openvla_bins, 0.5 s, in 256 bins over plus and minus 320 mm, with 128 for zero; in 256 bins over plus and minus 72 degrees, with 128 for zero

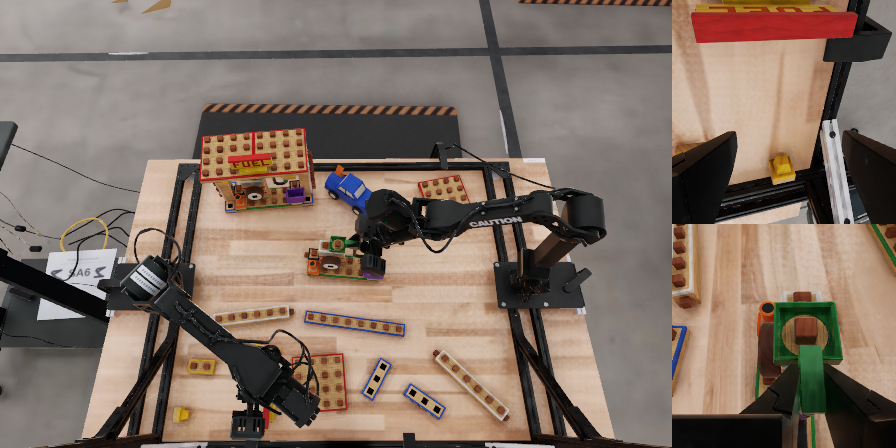R 41 47 975, -70 24 67, 9 -90 42, 11. L -197 377 863, -34 61 71, 4 77 -64, 56. Camera 1050, -1 -42 -91

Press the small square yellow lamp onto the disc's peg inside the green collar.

128 128 128 128 128 128 0 84 144 145 148 95 140 179
